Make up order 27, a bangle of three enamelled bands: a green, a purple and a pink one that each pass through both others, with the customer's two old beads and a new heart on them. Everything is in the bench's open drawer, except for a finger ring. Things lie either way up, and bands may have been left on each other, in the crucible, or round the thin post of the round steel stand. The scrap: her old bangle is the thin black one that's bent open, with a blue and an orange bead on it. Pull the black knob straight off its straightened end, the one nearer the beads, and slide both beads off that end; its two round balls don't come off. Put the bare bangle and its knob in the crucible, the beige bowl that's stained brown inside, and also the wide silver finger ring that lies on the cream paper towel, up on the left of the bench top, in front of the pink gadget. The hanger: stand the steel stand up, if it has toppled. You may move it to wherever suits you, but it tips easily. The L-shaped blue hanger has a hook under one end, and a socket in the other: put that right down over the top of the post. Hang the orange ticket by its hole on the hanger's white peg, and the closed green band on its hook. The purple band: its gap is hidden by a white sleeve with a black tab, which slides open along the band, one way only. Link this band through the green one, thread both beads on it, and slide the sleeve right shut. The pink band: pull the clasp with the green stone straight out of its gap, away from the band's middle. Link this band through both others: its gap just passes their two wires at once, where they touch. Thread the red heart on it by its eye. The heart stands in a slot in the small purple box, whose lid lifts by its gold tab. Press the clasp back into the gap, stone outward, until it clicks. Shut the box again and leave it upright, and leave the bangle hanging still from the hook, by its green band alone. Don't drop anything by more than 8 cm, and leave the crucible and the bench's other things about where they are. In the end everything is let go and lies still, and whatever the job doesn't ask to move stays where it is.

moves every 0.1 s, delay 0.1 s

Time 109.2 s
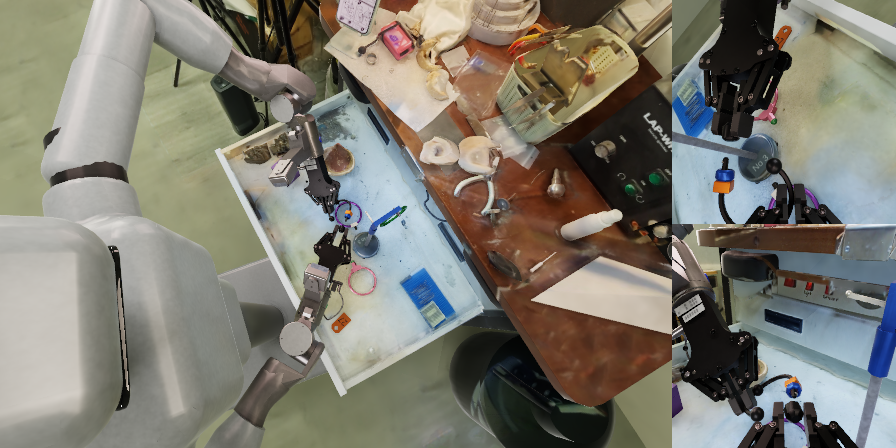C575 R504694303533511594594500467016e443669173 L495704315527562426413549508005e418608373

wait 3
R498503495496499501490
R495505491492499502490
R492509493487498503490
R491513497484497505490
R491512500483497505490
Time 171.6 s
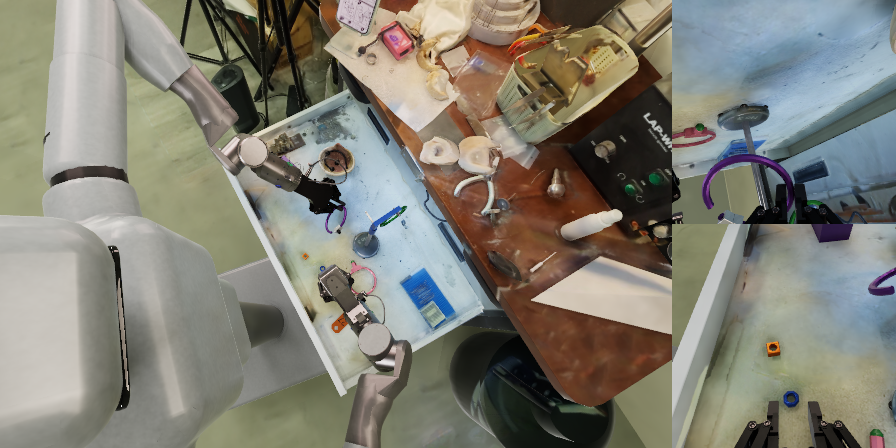C575 R493721280455565561581500559024e505650165 L504700318574564481543476587006e405606372

R497502505
R496501505500498500500
R496502506500497501500
R496501506
R498503505
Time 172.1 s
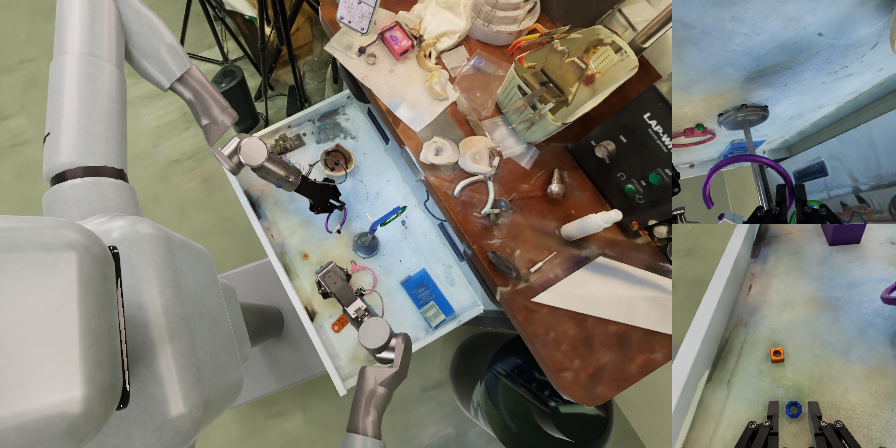C575 R491722282452564559578500563024e505652169 L504700318574564481543476587006e405606372

R497505504500499500500
R497504503
R498504502
R499506502
R499505501
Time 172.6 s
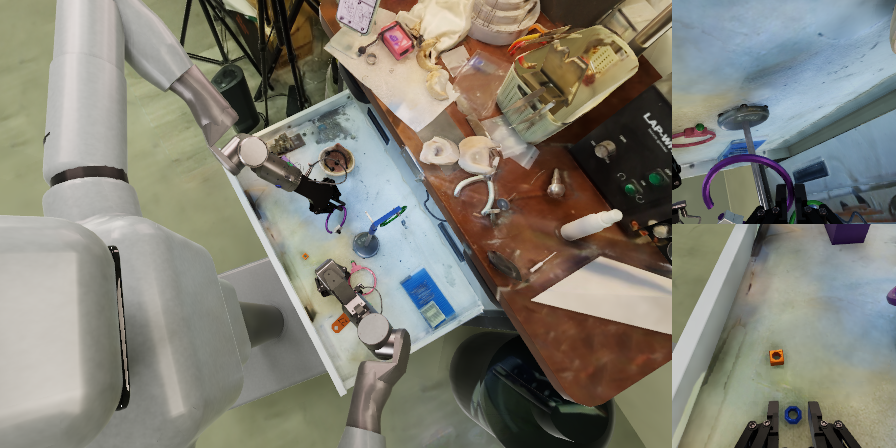C575 R490724283451564559577500564024e505652171 L504700318574564481543476587006e405606372

R498505501
R499506501
R498506501
R498506501
R498506500
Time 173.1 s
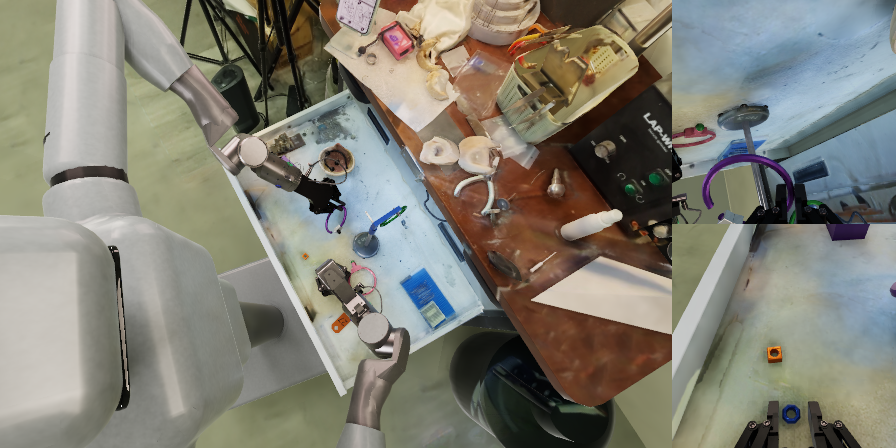C575 R491726284451564559577500564024e505653172 L504700318574564481543476587006e405606372

R500500500500500500500
R500500500
hold
hold
R500501500500500500476
R500501500500500500476
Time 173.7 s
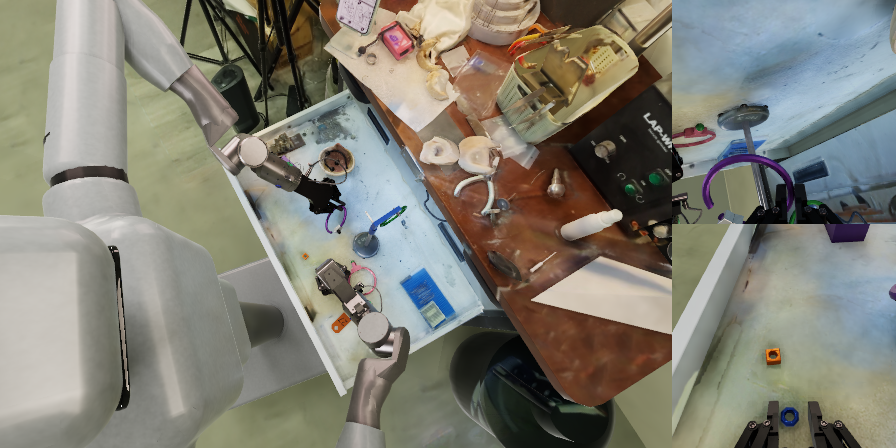C575 R490726284451564559577499564024e505653172 L504700318574564481543476587006e405606372

R499501500500500500486
R499501500500500500486
R499501500500500500486
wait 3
R500486500
R500470500500501501490
R503467505500507505490
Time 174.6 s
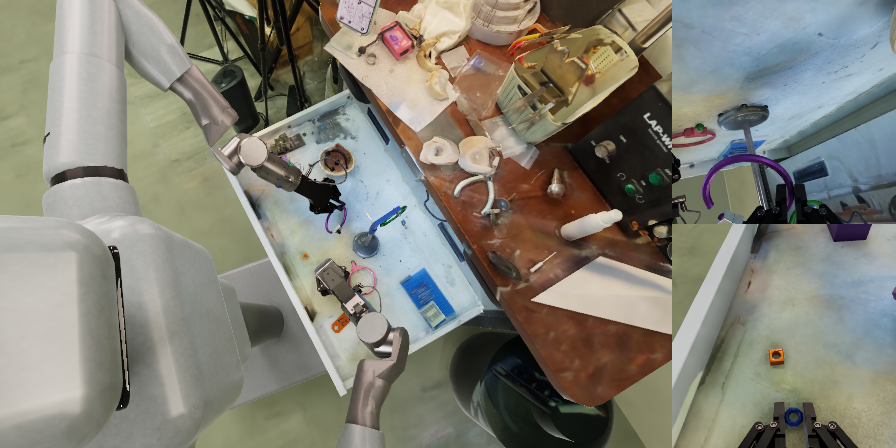C575 R490724284451564559577501564015e505653171 L504700318574564481543476587006e405606372

R507473508500513509490
R505482507499515511490
R504486506499515511490
R503486506499515511490
R503486506498515511490
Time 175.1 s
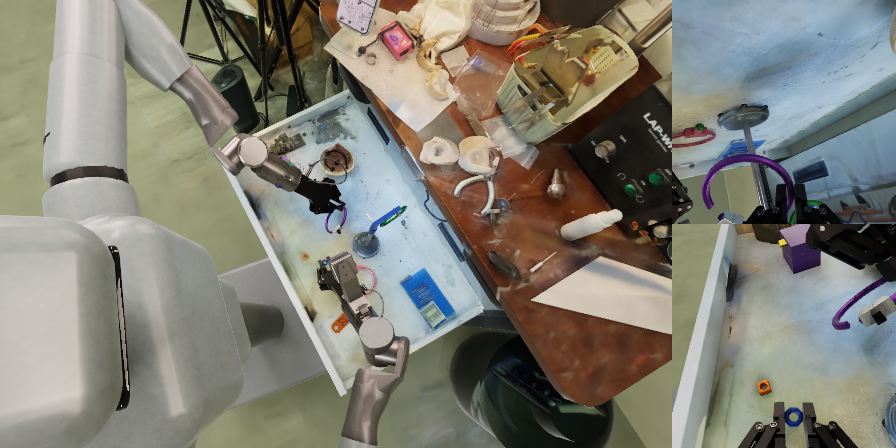C575 R492714287455559567587514546015e503653167 L504700318574564481543476587006e405606372

R503486507499515511490
R504485507499515511490e482510493
R504486506499515512490e481510494
R503485508500516512490
R502486507499515511490
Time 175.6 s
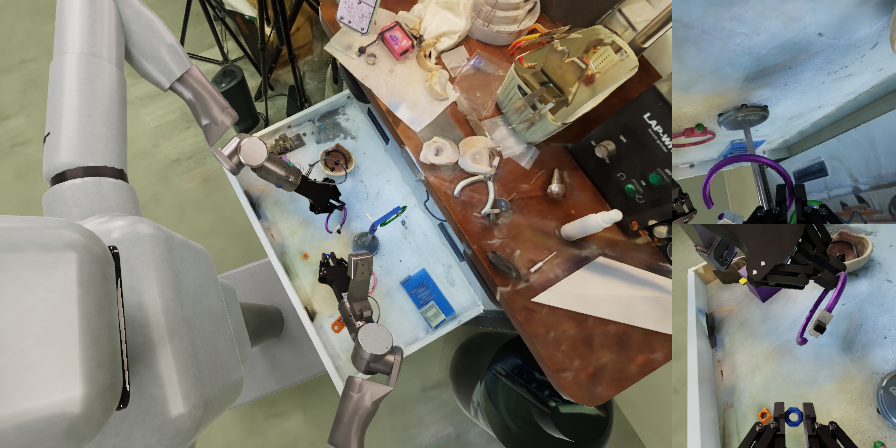C575 R494708290464553576592535520015e496656163 L504700318574564481543476587006e405606372

R502485507499515511490
R503484508499515512490
R502485507499515512490
R503485507500515511490
R502485507500515511490
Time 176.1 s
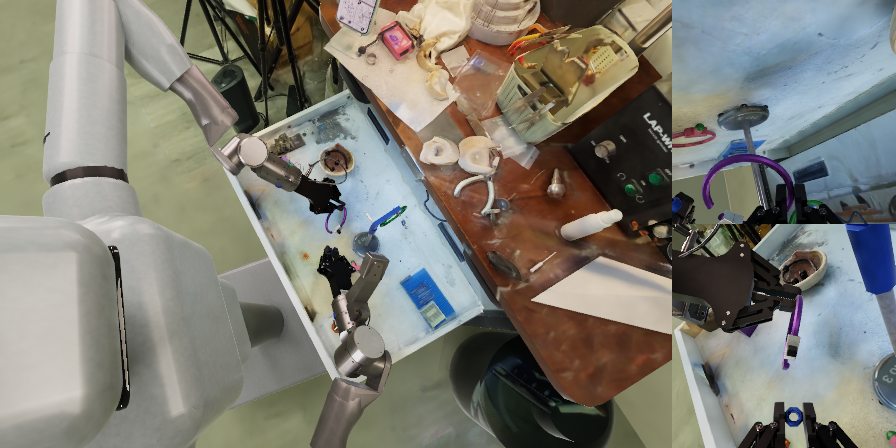C575 R496702293477551583583555489015e486661162 L504700318574564481543476587006e405606372

R502489508500509507490
R501493509501503503490
R503496509
R504497508
R504496508500502500490e496505509
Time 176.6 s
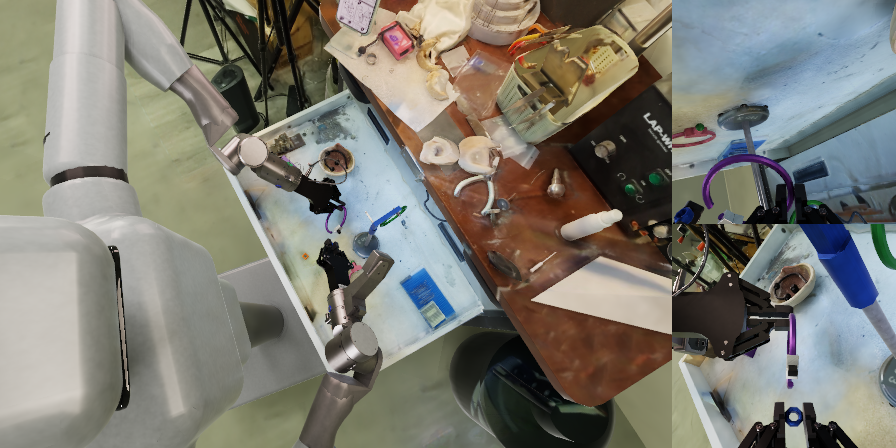C575 R497700296482549585576562480015e480665165 L504700318574564481543476587006e405606372

R503496507e495505509
R502496505
R503497502
R503498501
R502497501
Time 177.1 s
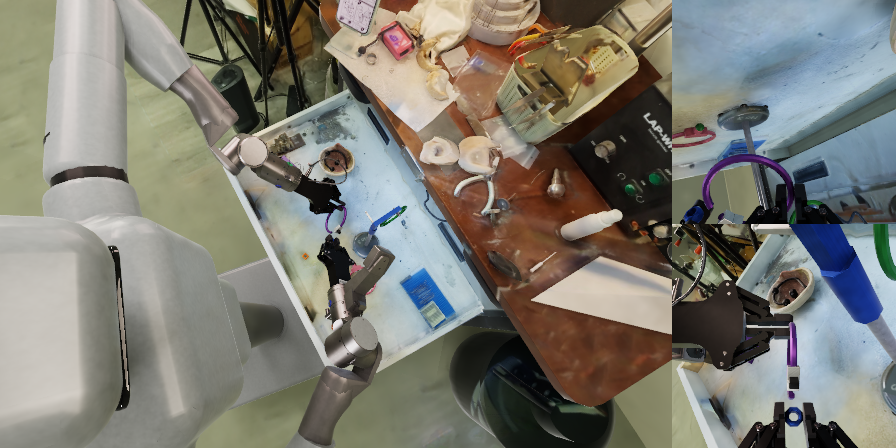C575 R497700299483550585576562479015e479666167 L504700318574564481543476587006e405606372

R502497501
R502498501
R501498501
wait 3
R500499503500501501490
R500499506
R500500504499501501490
R501502504
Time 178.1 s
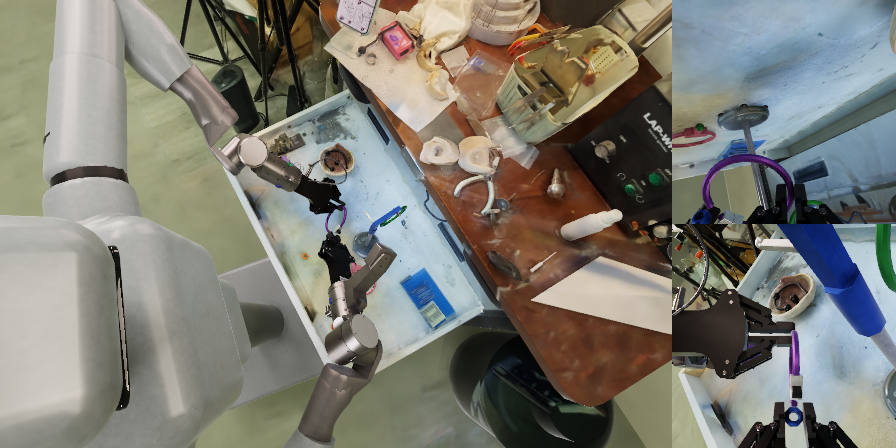C575 R498699300484549586575562478015e478667168 L504700318574564481543476587006e405606372

R501502506
R502502507
R501503506
R501502503
R500502501
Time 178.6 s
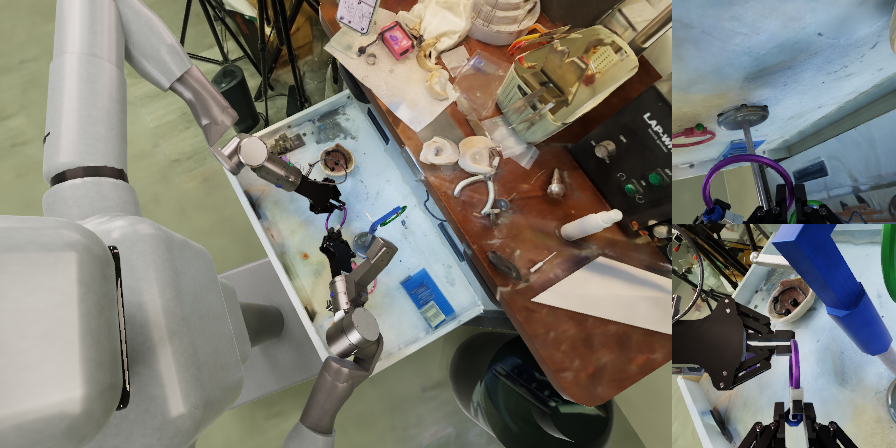C575 R498699303484550585575563477015e479668172 L504700318574564481543476587006e405606372

hold
hold
R500502500
R500502500
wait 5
R500501500
hold
hold
hold
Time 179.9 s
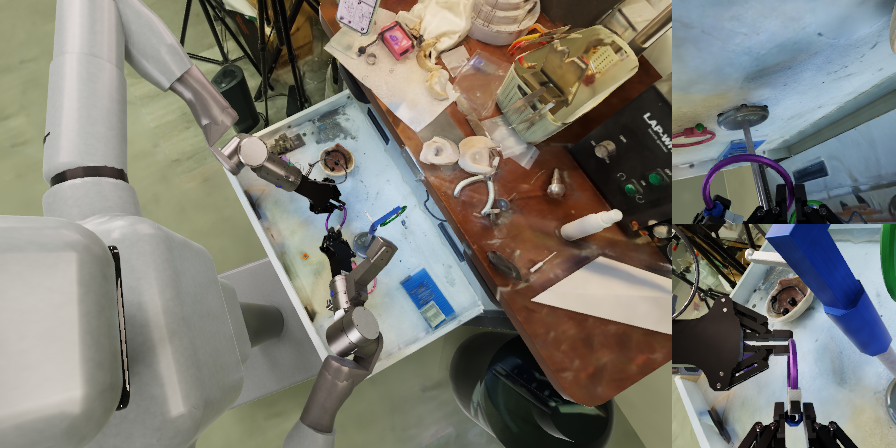C575 R498700303484550585575562477015e479668172 L504700318574564481543476587006e405606372

hold
R499500500
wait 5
R498501500
R498501500
hold
hold
hold
hold
R499502501
R498503501
R497504501
R497504500
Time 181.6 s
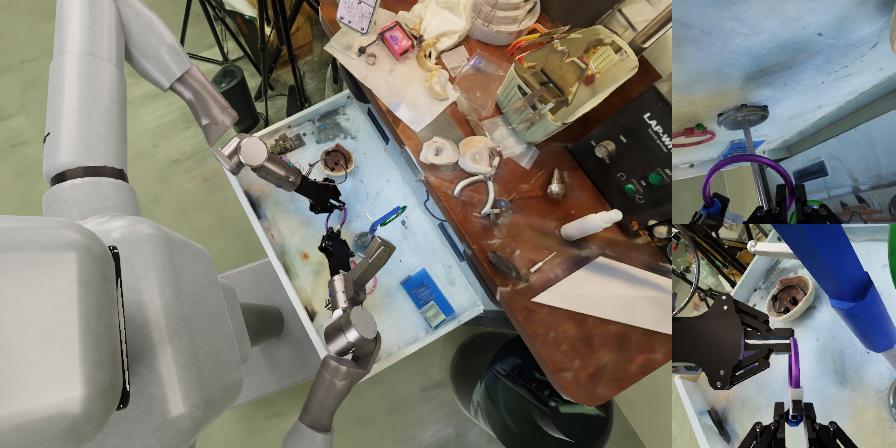C575 R498700303484550585575562477015e479668172 L504700318574564481543476587006e405606372

R498503500
R499502500
hold
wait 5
R500500500500500500514
R500500500500500500510
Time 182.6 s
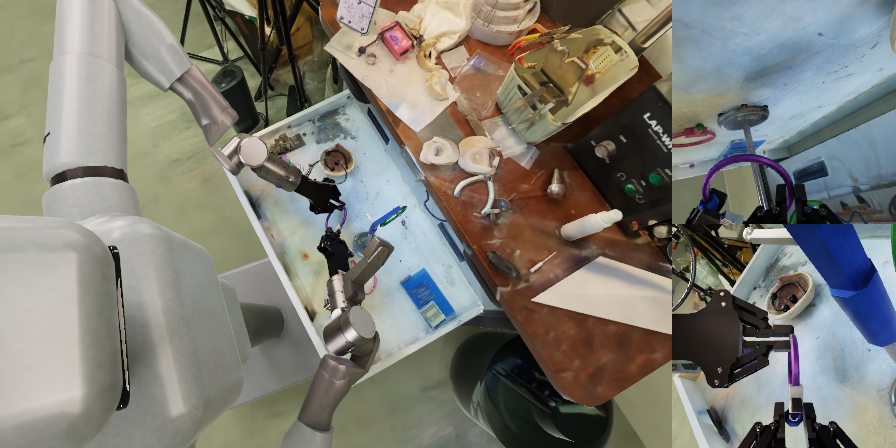C575 R497701303484550585575562477015e478668172 L504700318574564481543476587006e405606372

R500500500500500500508
hold
hold
hold
hold
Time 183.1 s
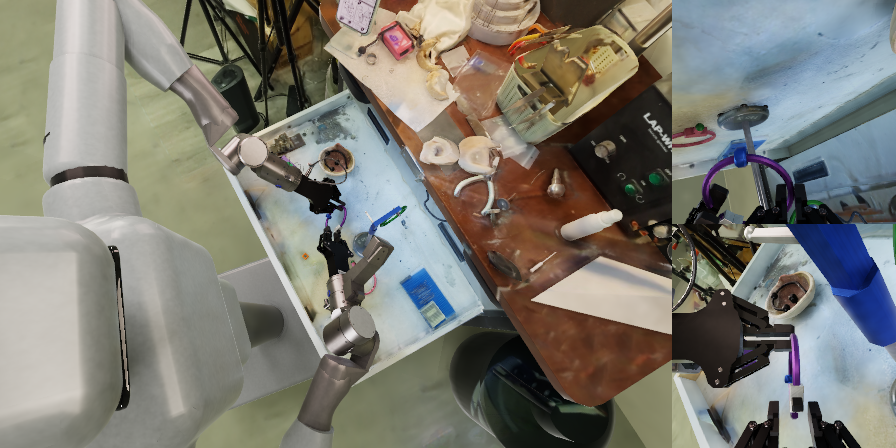C575 R497701304484550585575562477024e479667171 L504700318574564481543476587006e405606372

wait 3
R501494487501499499500
R503487474501497499500
R501496478501491494500
R496507489502486490500
R493513494502484489500
R495514494501484489500
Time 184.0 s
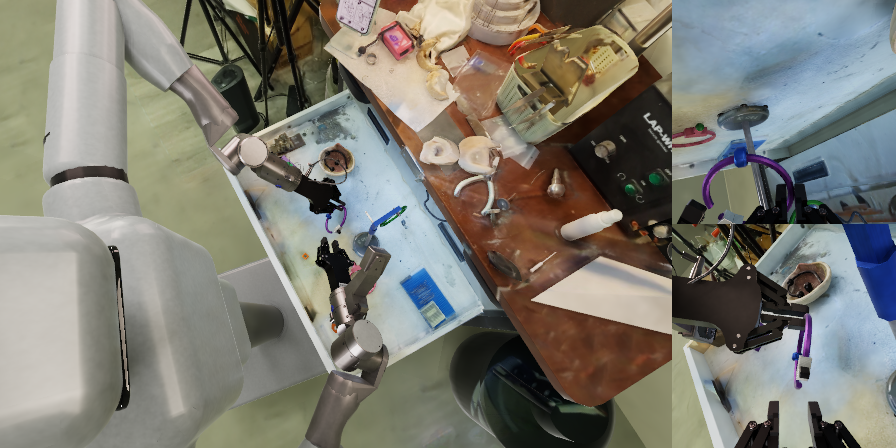C575 R495700296475548584582556492024e484663165 L504700318574564481543476587006e405606372

R495513494501484489500
R495513494502484488500
R494513494502484488500
R494513494502484489500
R495512495502484489500
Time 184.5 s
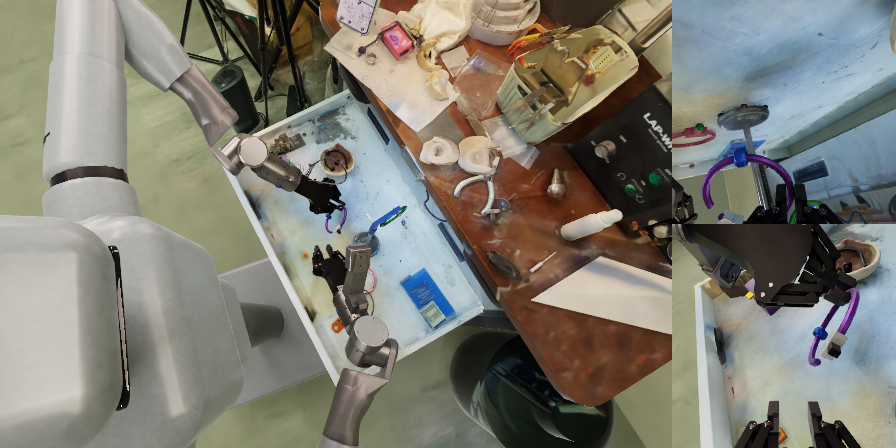C575 R490707293461551577590538520024e494658166 L504700318574564481543476587006e405606372

R495513495502484489500
R494512496503483489500
R494512496502483489500
R494512496502484489500e508499512
R494511497502485490500e506500511
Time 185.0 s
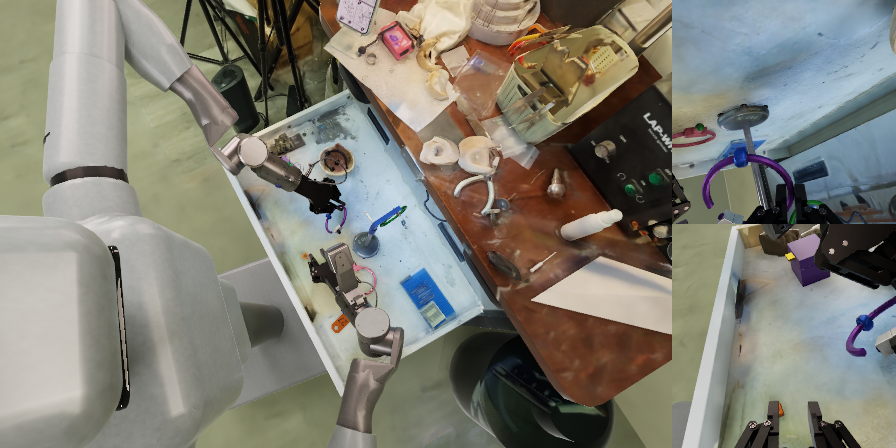C575 R487713290450557565585519549024e501656170 L504700318574564481543476587006e405606372

R496507498501491495500
R498505498501493495500
R498506497502491494500
R496506498502491494500
R498505499501493495500
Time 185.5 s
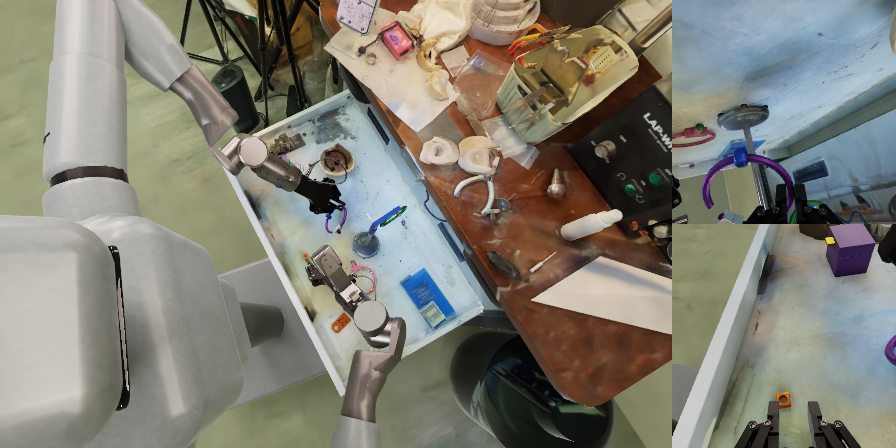C575 R484717289445561558576507564024e504655174 L504700318574564481543476587006e405606372

R497504498501493496500
R498505498501493495500
R498505498501493495500
R499502500501496498500
hold
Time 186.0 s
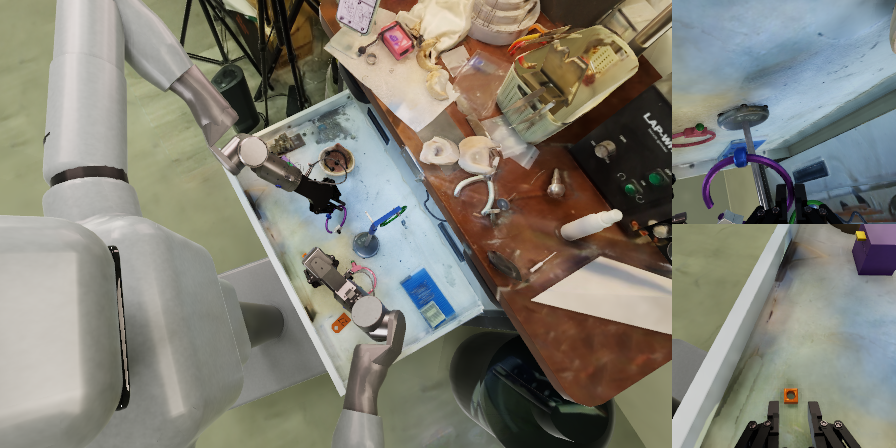C575 R482720288444564552568500573024e505654177 L504700318574564481543476587006e405606372

hold
hold
hold
R498501502
R496502503
R495502503
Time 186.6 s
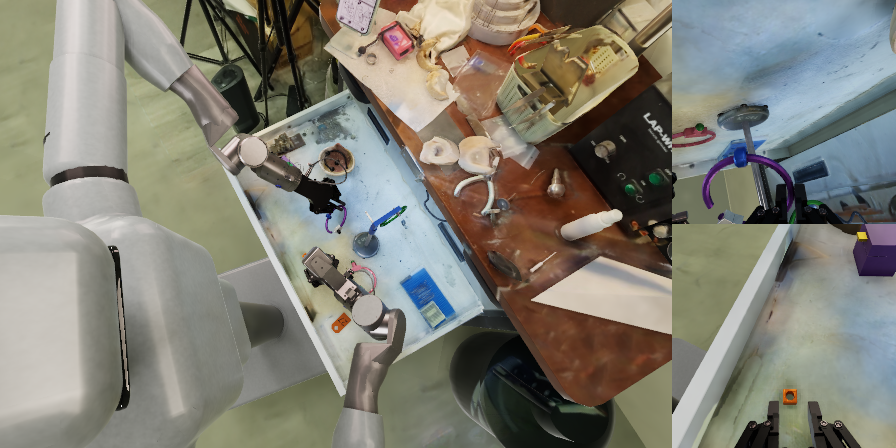C575 R482720288443564552568500573024e505655177 L504700318574564481543476587006e405606372

R495504503
R495505503
R495504503
R495504503
R495504503
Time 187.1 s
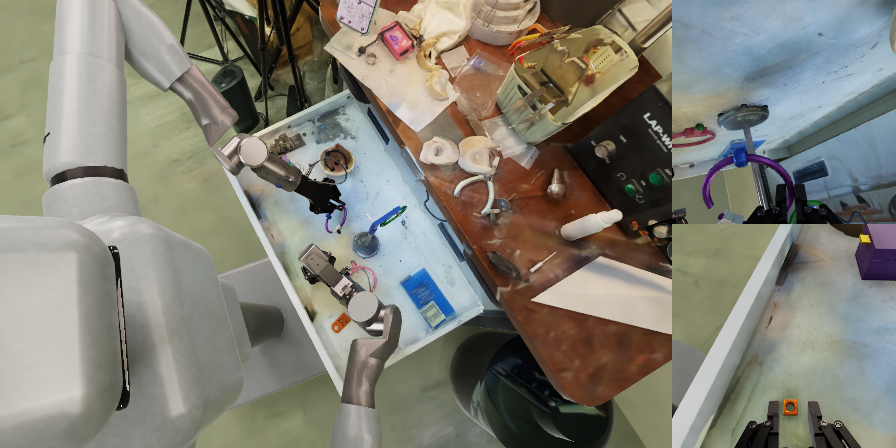C575 R480721290443564552568500574024e505655179 L504700318574564481543476587006e405606372

R495504502
R496505502
R497507502
R497506501
R498506500
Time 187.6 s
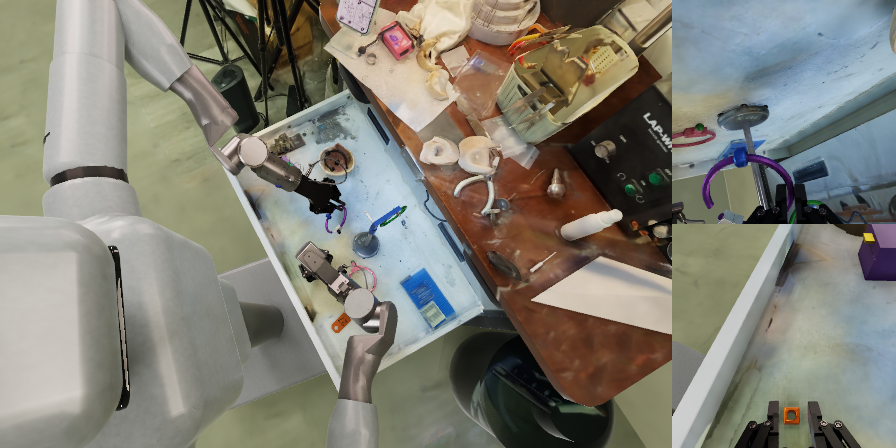C575 R479723291443564552568500574024e504656180 L504700318574564481543476587006e405606372

R499508500
R499507500
R499506500
R499506500
R499507499
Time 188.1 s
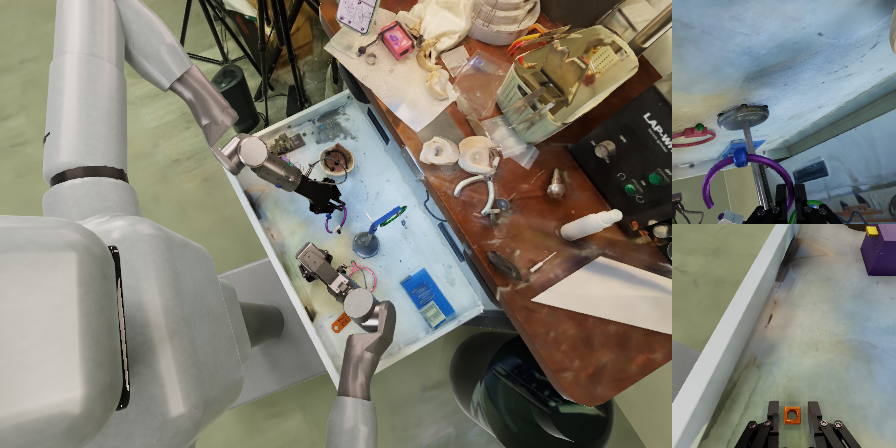C575 R478725292443564552568500574024e503657181 L504700318574564481543476587006e405606372

R499507499
R499506499
R499505498
R500500500500500500500
hold
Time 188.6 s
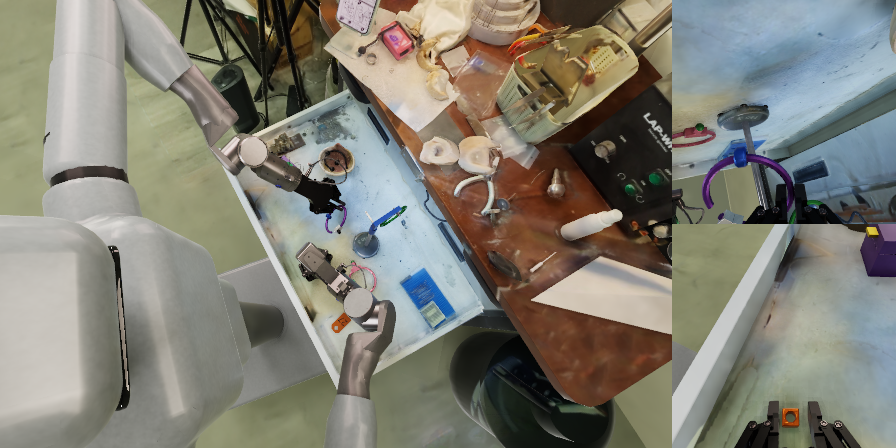C575 R478726292443563553567499574024e503657182 L504700318574564481543476587006e405606372

R500500499
hold
R500500500500500500476
R500501500500500500476
R500501499500500500487
R500501499500500500487
R500500500500500500487
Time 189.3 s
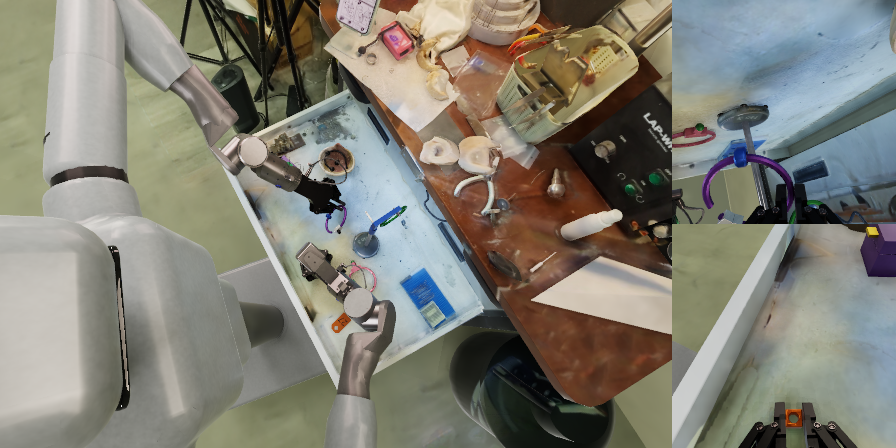C575 R478726292443563553567499574014e503657182 L504700318574564481543476587006e405606372

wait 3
R500486500
R501471500500501501490
R506469502500507504490
R510476503498513508490
R510485501497516510490
R509488501498516510490
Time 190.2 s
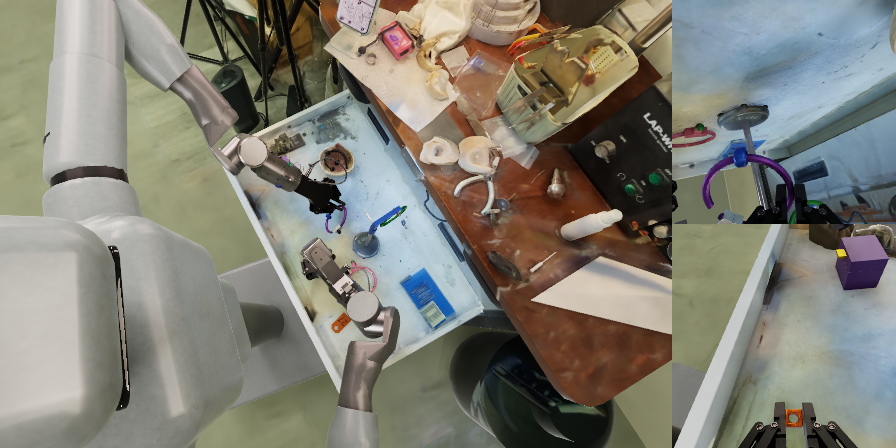C575 R481715293445560558576507565014e503656177 L504700318574564481543476587006e405606372

R509490501498516510490
R509490501498516510490
R509489501498516510490
R509489501498515510490
R508489501498515510490
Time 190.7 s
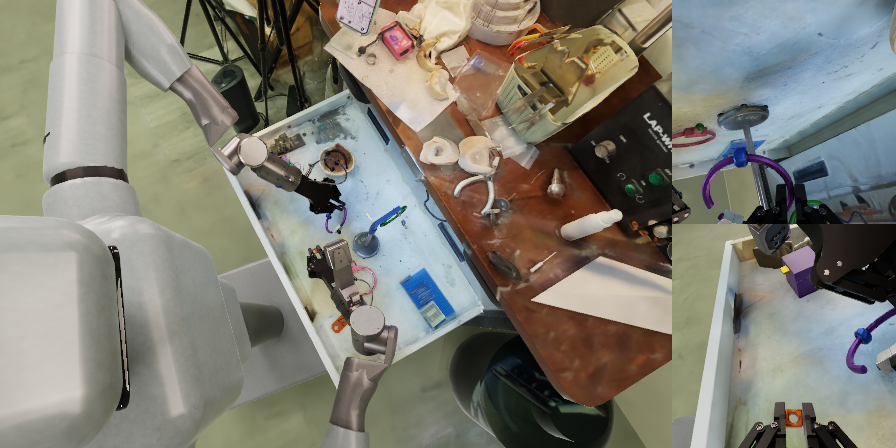C575 R485711293453554569588523542014e498658170 L504700318574564481543476587006e405606372

R509489501498516510490e479509491
R508489501498516511490e477510492
R508489501498516511490
R507489502498515510490
R508488502498515510490
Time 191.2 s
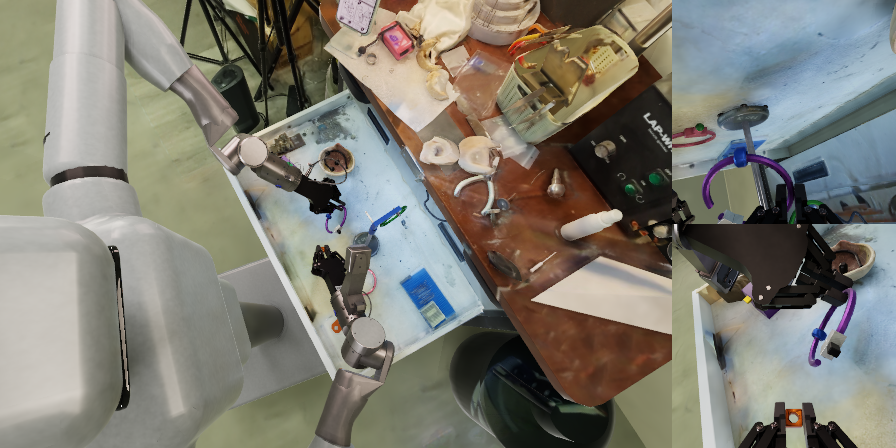C575 R491705294466550579590543511014e488662165 L504700318574564481543476587006e405606372

R508488502498516511490
R508488502498516511490
R507489502498515510490
R507488502499515510490
R504492505500509506490
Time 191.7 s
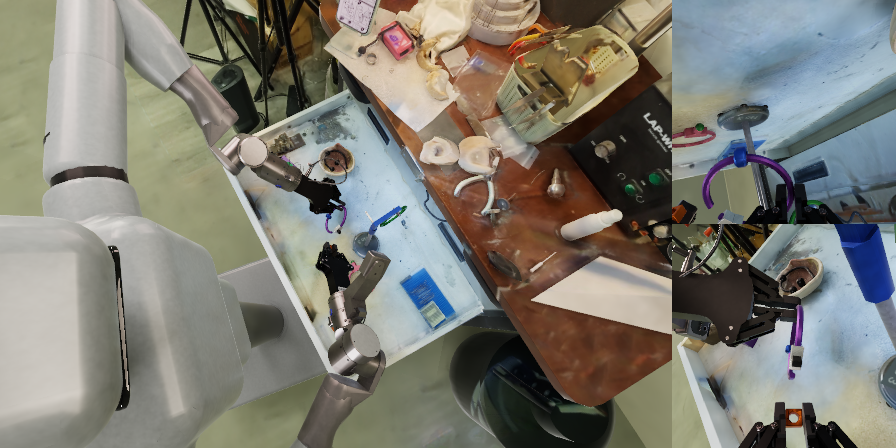C575 R496700295481550585580558484014e477666165 L504700318574564481543476587006e405606372

R501496507500503503490
R502498508
R504498508500502501490
R504498508
R503499506
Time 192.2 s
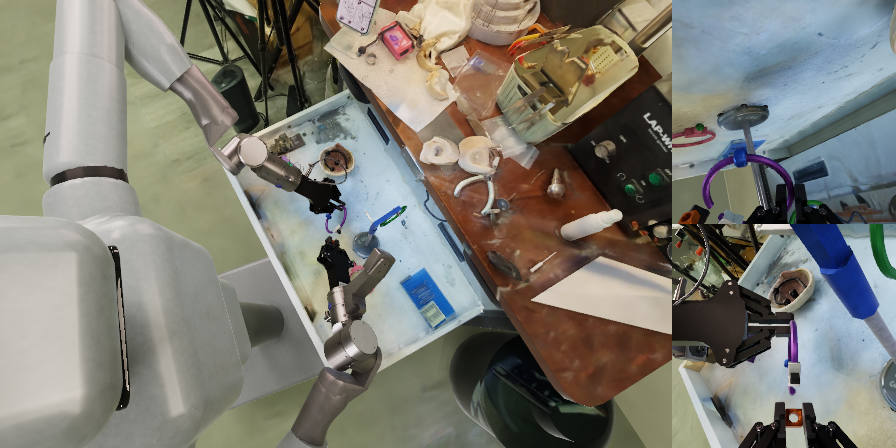C575 R497699297484549585576562479014e473668168 L504700318574564481543476587006e405606372

R502500503
R501499502
R500499502
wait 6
R501500503
R501501506
R501500505
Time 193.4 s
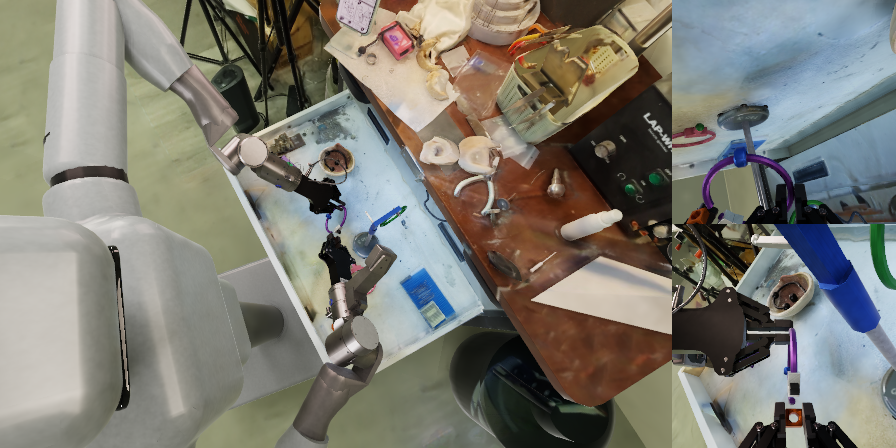C575 R498699300484549586575562478014e474669170 L504700318574564481543476587006e405606372

R501500504
R502501505
R502501507
R502501507
R501500504
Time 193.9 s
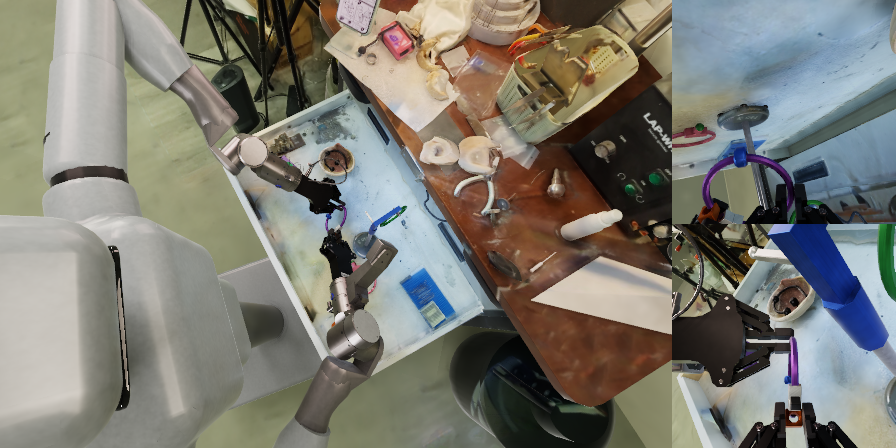C575 R499699303484549586575562478014e474669173 L504700318574564481543476587006e405606372

hold
hold
hold
R501501501
hold
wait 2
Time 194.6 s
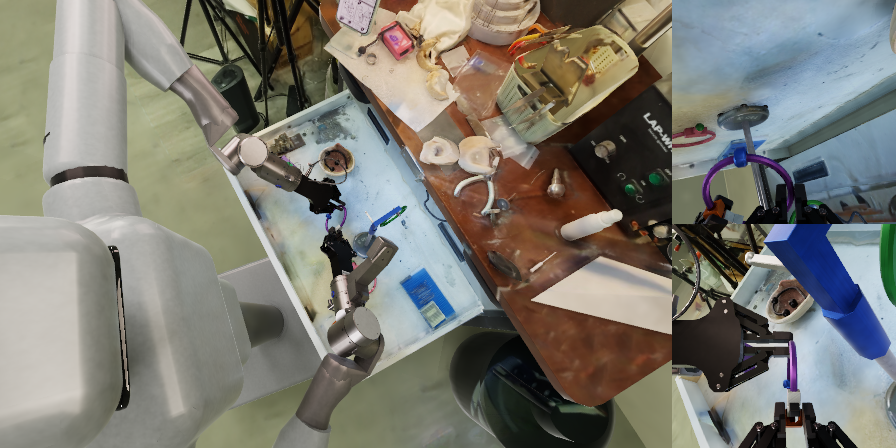C575 R499700303484549585575562478014e475669174 L504700318574564481543476587006e405606372

hold
hold
R499500500
R498500500
hold
hold
hold
hold
hold
R500501500
R500502500
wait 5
R499502500
R498503501
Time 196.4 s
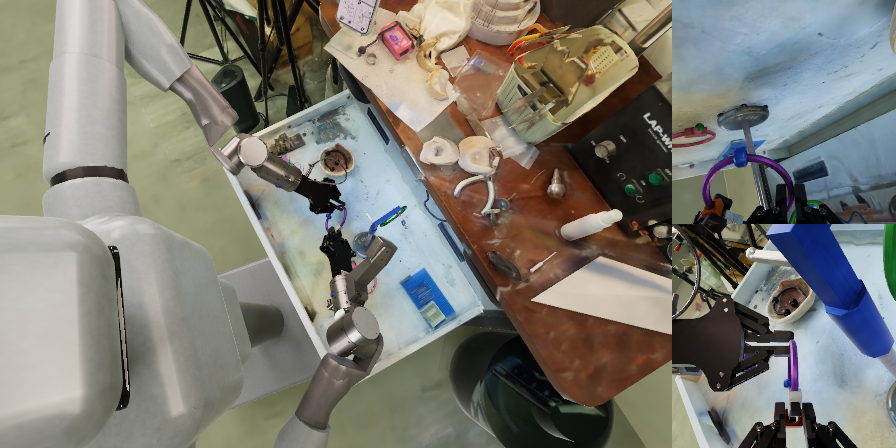C575 R498700304484549586575562478014e474669174 L504700318574564481543476587006e405606372

R497503501
R497503501
R498502501
hold
hold
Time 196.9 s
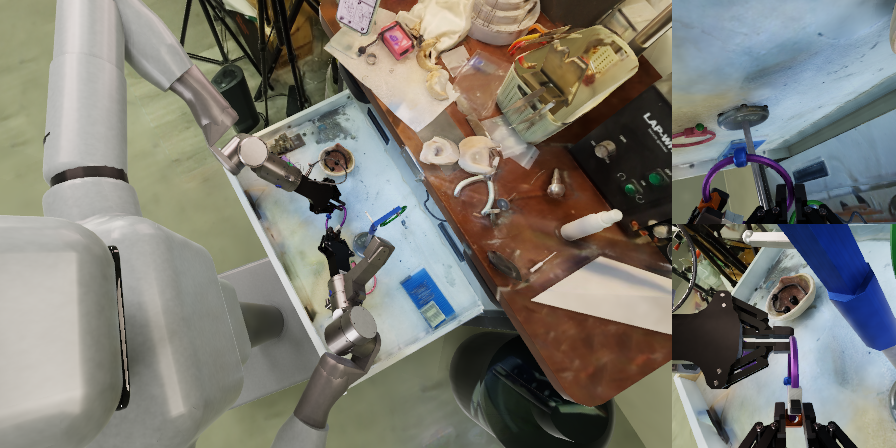C575 R498701304484549586575562478014e474670174 L504700318574564481543476587006e405606372

hold
R500500500501500500514
R500500500501500500511
R500500499500500500509
hold
hold
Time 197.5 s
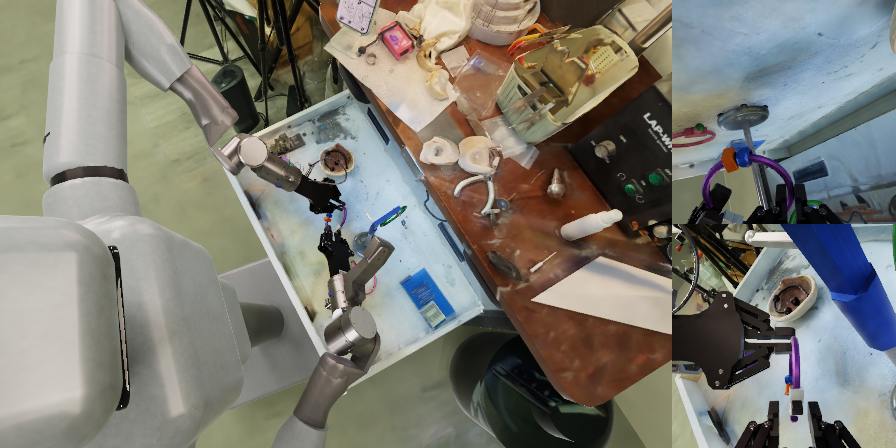C575 R497701304484549586575562479024e474669174 L504700318574564481543476587006e406606372

hold
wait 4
R504492488500499499500 L507498503500496497494
R508485475 L515496507500492493494
R508490481 L510498503500495496494
R515491488498495496500 L510499504500495496494
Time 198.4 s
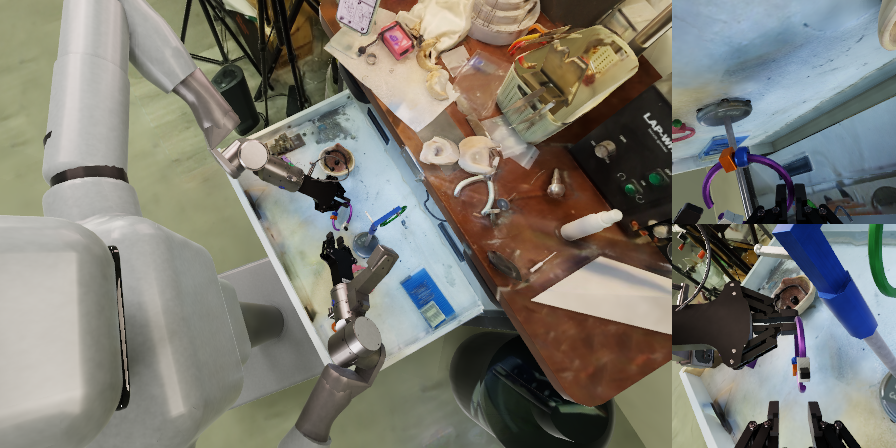C575 R499698299483549586576562480024e475668170 L507698320579560486536474589006e408606372

R523487490497490494500 L517495508501492492494
R534484490497491491500 L518496507500491491494
R535487491497490491500 L519497506500491491494e516515499
R535487491496489490500 L521496508500490491494e517517498
R533489493496491491500 L517497506500491492494
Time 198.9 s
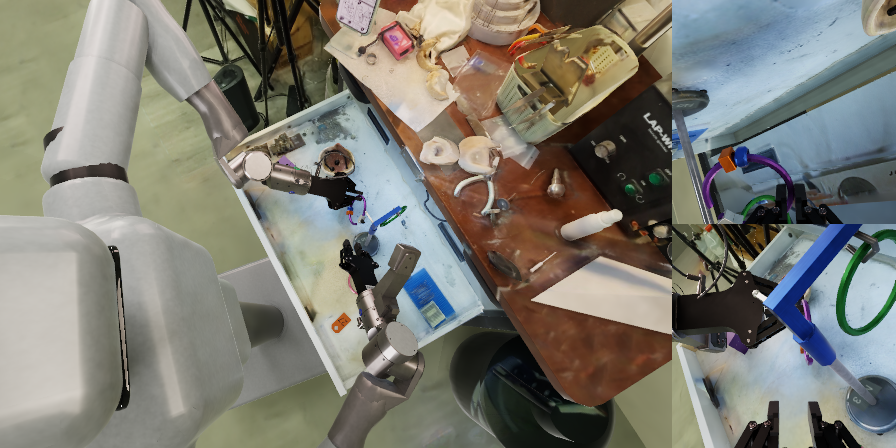C575 R510692293475554580585553491024e491661168 L516696325588548500517468593006e416611372

R533489497497490491500 L519496506500491491494
R534493499496488490500 L522495508500490490494
R530493500497492491500e534473508 L517496506500492493494
R525495502497493493500e528476510 L512499503500495495494
R522499502496491493500 L510498503500495495494
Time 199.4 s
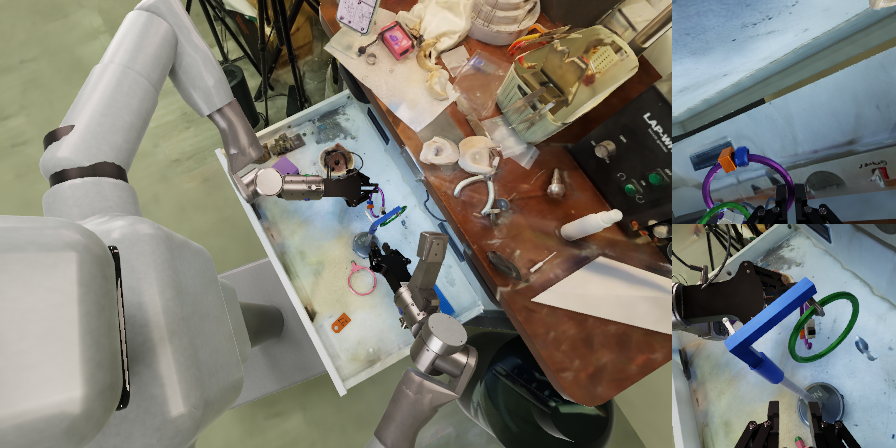C575 R524688292470562572592540504024e509650172 L525694329593534515497467594006e425618371

R522497505497493493500 L509498503500496496494
R518496505498494495500 L508498502500497497494
R511498503499496497500 L505498502500498498494
R510499502499498497500 L502499500
R507500502499497497500
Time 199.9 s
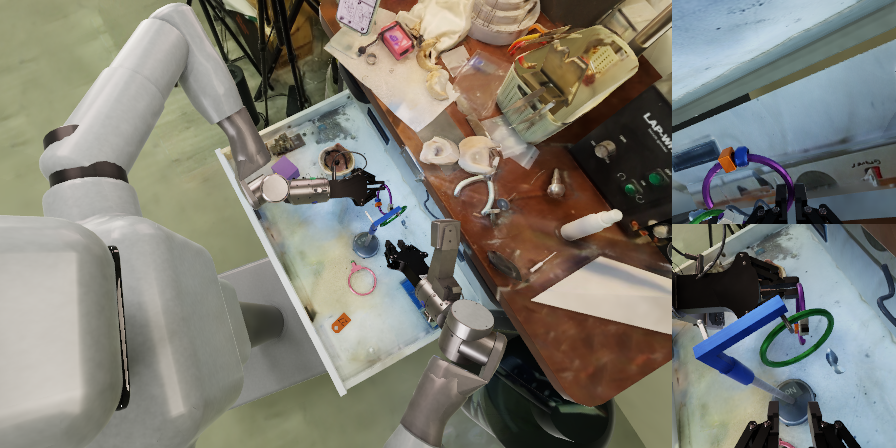C575 R532687293468567567594532513024e517642177 L528693331593529520490467594006e429621369

R508499503499497497500
R508499503499497498500
R507499502499497498500
R508499502499498498500
R507499502499498498500
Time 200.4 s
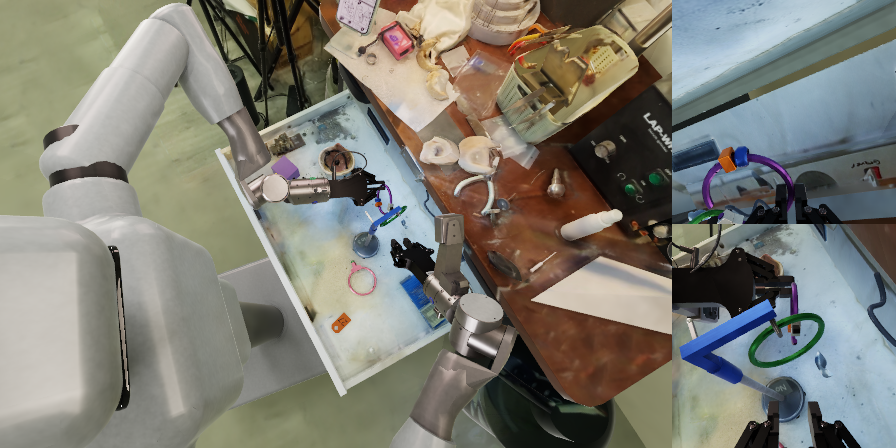C575 R535687294467569564594529517024e519639180 L528693331593529521490467594006e429621369

R504499502
hold
hold
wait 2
L501500496
L502499493
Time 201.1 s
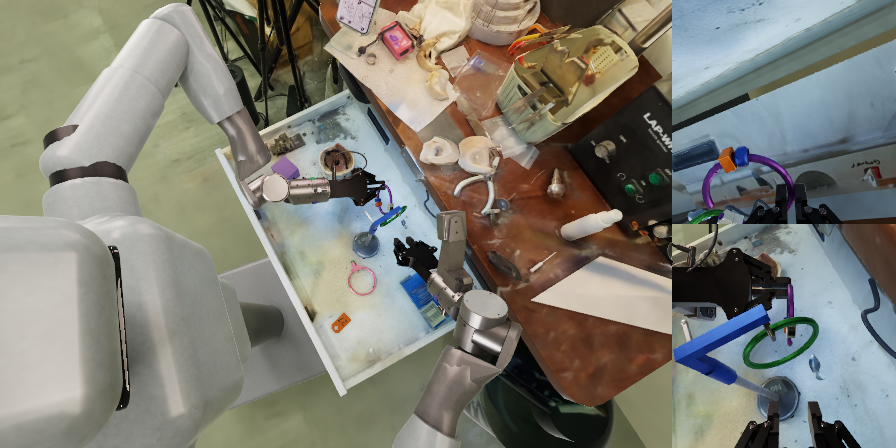C575 R536686295467570563594528519024e520638182 L529693331593529521489467594006e429622369

L503499490
L502499490
L502498489
L501499490
L502498490e500507498
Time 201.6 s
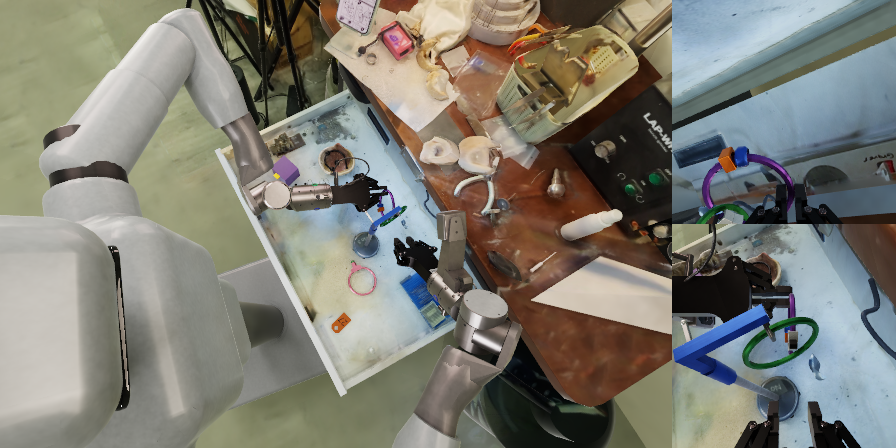C575 R536686295467570563594528519024e520638182 L530692327593529521489467594006e432623368

L502499490e499508497
L502499487
L502499485
L501503486
L499507490
